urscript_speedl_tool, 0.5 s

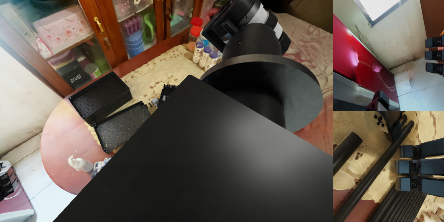R 1 892 540, 9 99 9, -76 12 -64, 12, tips -109 -71 126, -96 -95 123, -65 -103 118, -43 -122 111. L -752 715 -4, -94 33 6, 11 14 98, 114, tips -111 42 144, -162 175 129, -136 197 129, -109 215 122. Base. Head -52 62. Camera 899, 0 88 47, 100 0 0

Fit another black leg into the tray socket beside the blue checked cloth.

speedl(in_tool([0.002, -0.007, -0.030, 0.00, 0.01, 0.00]), a=5) # right
rq_move(230) # right
set_thumb([0.000, 0.000, 0.000]) # right
set_index([0.000, 0.000, 0.000]) # right
set_middle([0.000, 0.000, 0.000]) # right
set_ring([0.000, 0.000, 0.000]) # right
speedl(in_tool([0.019, -0.001, 0.002, 0.00, 0.01, -0.01]), a=5) # left
rq_move(0) # left
set_thumb([0.000, 0.000, 0.000]) # left
set_index([0.000, 0.000, 0.000]) # left
set_middle([0.000, 0.000, 0.000]) # left
set_ring([0.000, 0.000, 0.000]) # left
set_base([0.000, 0.000, 0.002])
set_head([0.00, 0.00])
